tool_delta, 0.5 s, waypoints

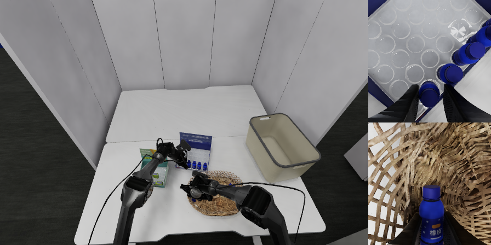R 30 954 391, -5 98 17, 93 11 -36, 22. L -29 930 585, 35 91 23, 56 0 -83, 27. Camera 994, -2 72 69, 100 3 0

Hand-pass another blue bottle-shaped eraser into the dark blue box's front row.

R513496407513498476478 L522523403485506481501
